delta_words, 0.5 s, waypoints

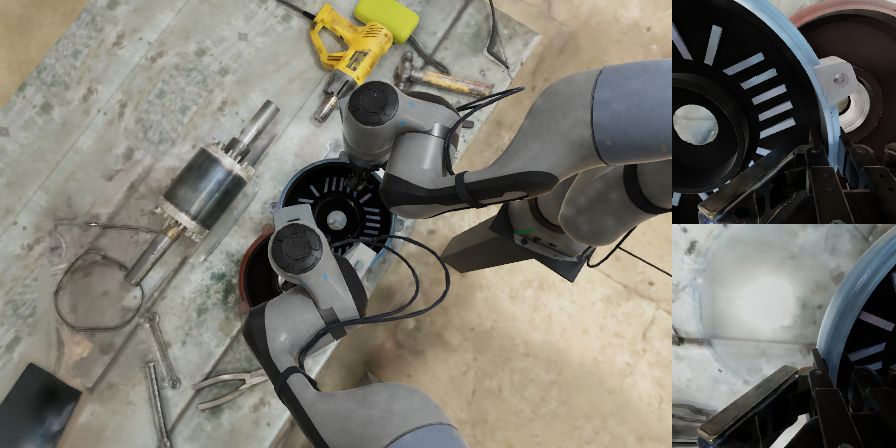R 62 980 262, 3 100 -2, -49 0 -87, 13. L -58 976 66, -2 100 0, -53 -1 -85, 14. Camera 1130, 0 99 15, 100 0 0

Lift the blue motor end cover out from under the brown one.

R right 55 down 19 away 120 ccw 8 tipleft 1 close 13 L right 91 down 21 away 106 ccw 10 tipright 1 close 14
